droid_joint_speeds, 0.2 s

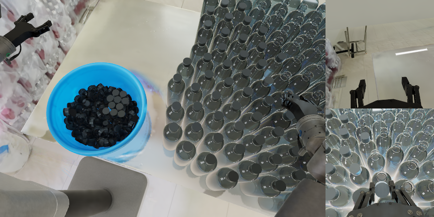R joints 133 91 -125 -72 72 44 24, 500 -639 267, 79 -4 -62, -4 -100 0, 27. L joints -12 11 -2 -117 -13 52 -4, 574 222 231, 97 -15 -21, -15 -99 0, 72. Camera 169 -362 799, 34 12 -93, 29 -96 -1

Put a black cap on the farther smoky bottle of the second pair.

[-0.05, -0.06, -0.06, 0.08, 0.11, -0.10, 0.00, 0.79, 0.00, 0.00, 0.00, 0.00, 0.00, 0.00, 0.00, 0.00]
